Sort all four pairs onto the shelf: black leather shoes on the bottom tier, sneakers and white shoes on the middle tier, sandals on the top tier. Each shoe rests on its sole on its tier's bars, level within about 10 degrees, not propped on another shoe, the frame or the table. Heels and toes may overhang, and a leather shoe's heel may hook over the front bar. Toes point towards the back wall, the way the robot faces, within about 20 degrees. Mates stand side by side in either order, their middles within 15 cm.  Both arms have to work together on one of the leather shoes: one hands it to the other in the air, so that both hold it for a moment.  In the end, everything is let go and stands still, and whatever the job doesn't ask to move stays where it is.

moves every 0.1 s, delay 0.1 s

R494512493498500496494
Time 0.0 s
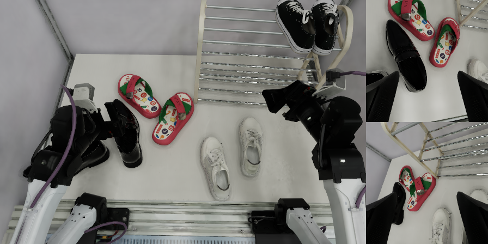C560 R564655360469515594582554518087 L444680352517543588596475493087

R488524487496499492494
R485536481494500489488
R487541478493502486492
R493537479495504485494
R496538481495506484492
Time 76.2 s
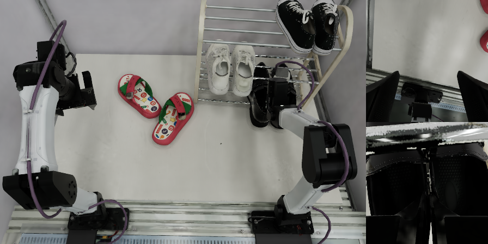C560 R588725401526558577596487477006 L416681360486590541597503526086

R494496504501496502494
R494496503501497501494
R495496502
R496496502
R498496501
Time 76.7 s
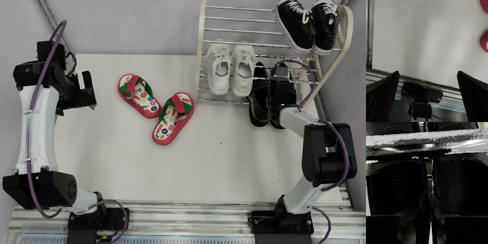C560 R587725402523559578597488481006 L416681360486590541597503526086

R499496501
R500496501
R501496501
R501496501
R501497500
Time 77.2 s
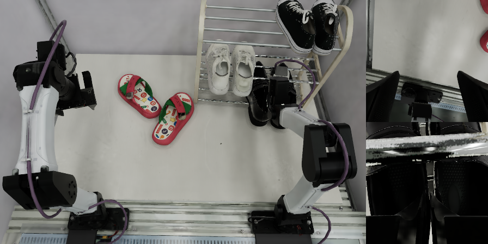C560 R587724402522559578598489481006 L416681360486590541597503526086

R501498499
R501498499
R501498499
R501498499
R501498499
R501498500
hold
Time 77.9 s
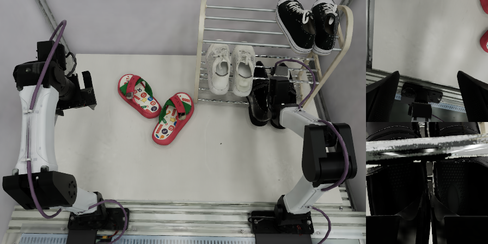C560 R587724402522559578597488481006 L416681360486590541597503526086

hold
hold
hold
R499499500500500501516
R499499500500500501516
R499499500500500500514
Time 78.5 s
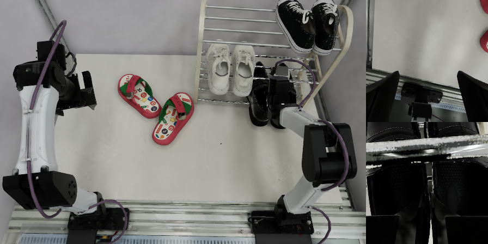C560 R587723403523557579597489480014 L416681360486590541597503526086

R500509494497499499500
R501519489493499499500
R501522488492499499500
R501521488492499499500
R496508482492499499500
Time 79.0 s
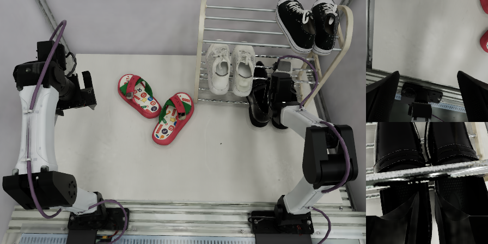C560 R587719405523553582597491479021 L416681360486590541597503526086

R490492478493498499500
R485476463495498499500
R484461450
R499451447504497497500
R514450449506496495500
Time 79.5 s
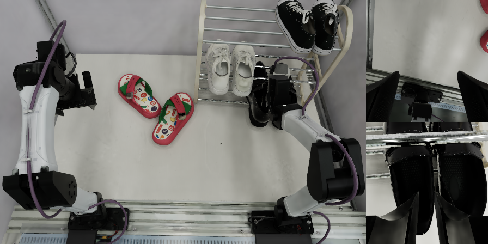C560 R582712395520555581598489483021 L416681360486590541597503526086

R524449465507494493500
R527446479507492491500
R520442493506491492500
R512435502506490493500
R505425507507490495500
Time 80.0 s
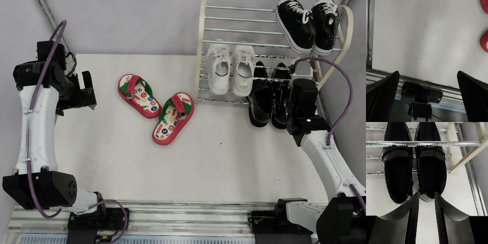C560 R590689384520542588598485485021 L416681360486590541597503526086

R504423506508491496500
R505426504507492496500
R506430504506492496500
R506433505504493496500
R505436507503493496500
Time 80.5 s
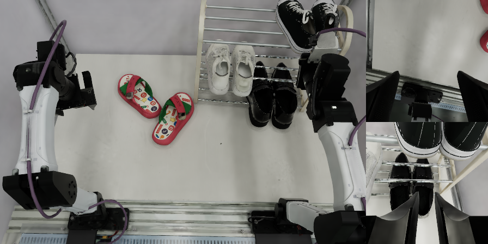C560 R592656387515527595598483489021 L416681360486590541597503526086

R504439512503493496500
R504442515502493497500
R501463524500494498500
R498483529497495500500
R496502530494496501500
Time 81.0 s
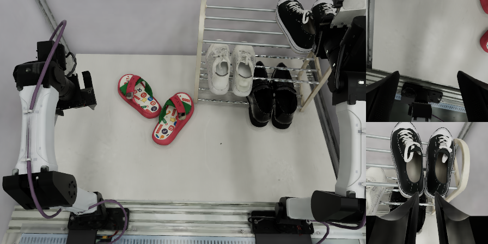C560 R594630393512517598598482491021 L416681360486590541597503526086

R495506527494496501500
R496502522496497501500
R496498513498497501500
R495496510499497501500
R494497510499497501500
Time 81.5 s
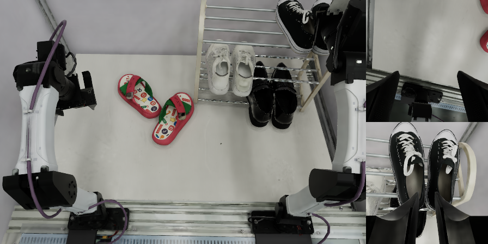C560 R595631401511523597598482493021 L416681360486590541597503526086

R494499512499497501500
R494501514499497501500
R495502514499497502500
R495500513
R495498511
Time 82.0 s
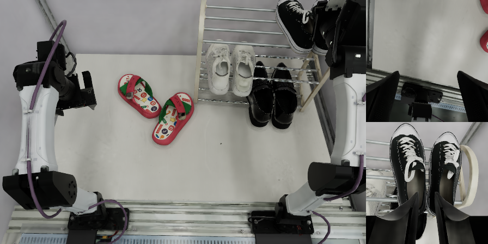C560 R595631405511524596598482494021 L416681360486590541597503526086

R495498507
R495498505
R495498504
R495498504
R495498504
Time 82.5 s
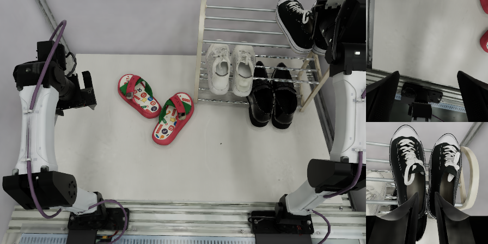C560 R595631406511524596598482494021 L416681360486590541597503526086

R495500504
R496501503
R498501501
hold
hold
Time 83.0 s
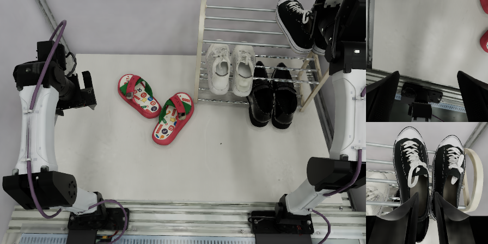C560 R593631407508524597599483496021 L416681360486590541597503526086

hold
hold
R505505509498501500500
R510512519496502500500
R511519527495502500500
R512527529494502500500
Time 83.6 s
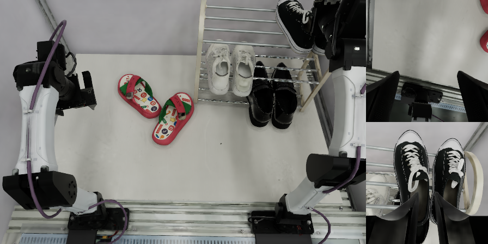C560 R593630410508524597599484496021 L416681360486590541597503526086

R510527523495502500500
R510518516
R510506508
R509501504
R509502504
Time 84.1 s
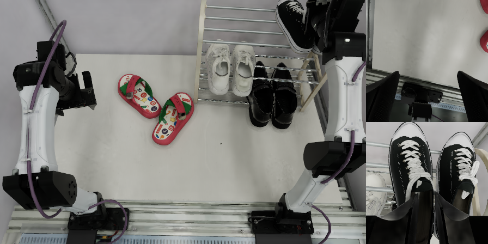C560 R594638417508530595599484497021 L416681360486590541597503526086

R509503503
R509503503
R509503503
R508501502
R504499501
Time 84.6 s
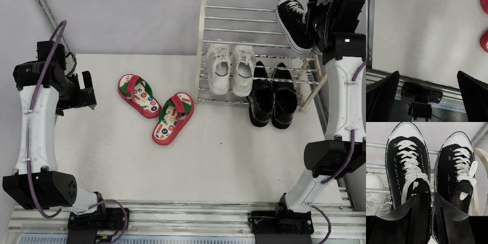C560 R596639418509530595599484496021 L416681360486590541597503526086

R501498500501500499478
R500499500500500499478
R500499499500500499488
hold
hold
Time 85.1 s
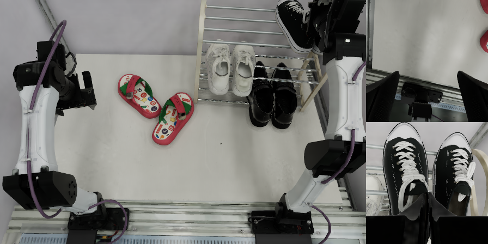C560 R596639418509529595599484496003 L416681360486590541597503526086

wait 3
R488489496503499500497
R477480492507499500497
R475479478507499500497
R476478464507499500497
R479477456507498501497
R481477450506497501497
R484477449506498501497
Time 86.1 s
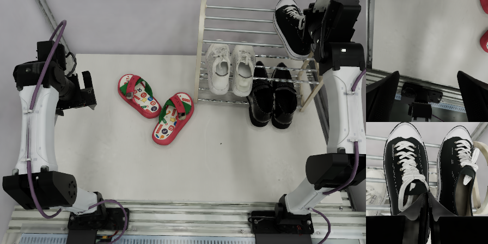C560 R591639410510529595598482495003 L416681360486590541597503526086

R486477450507498501497
R487477450507499501497
R488476450508500501497
R489477452508500501497
R491477452508501501497
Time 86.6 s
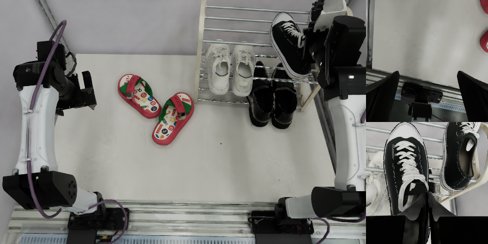C560 R587638390507530595598482498003 L416681360486590541597503526086

R492478453508501502497
R493480454507501502497
R493483454507501502497
R493485453506502503497
R493487454506502503497
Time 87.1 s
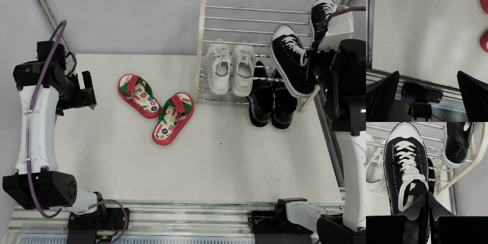C560 R584636372506528596598480500003 L416681360486590541597503526086

R495496458506503503497
R498507462506504503497
R501513467505506503497
R505520479505507504497
R509522491507508504497
